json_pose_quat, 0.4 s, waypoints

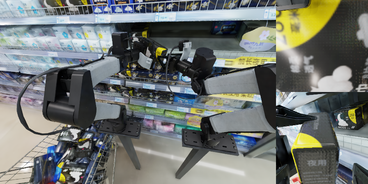R 282 11 80, 62 78 5, 76 -59 -29, 75. L 322 91 85, 77 -59 -25, -11 26 -96, 89. Camera -244 2 404, 65 21 -73, 20 -97 -10
{"right": {"position": [0.282, 0.011, 0.080], "rotation": [0.406, -0.660, -0.205, -0.598], "gripper": 0.075}, "left": {"position": [0.322, 0.091, 0.085], "rotation": [0.311, -0.299, 0.731, -0.528], "gripper": 0.089}}

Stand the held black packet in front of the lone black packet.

{"right": {"position": [0.295, 0.021, 0.099], "rotation": [0.393, -0.632, -0.205, -0.636], "gripper": 0.074}, "left": {"position": [0.322, 0.091, 0.082], "rotation": [0.309, -0.303, 0.733, -0.525], "gripper": 0.048}}
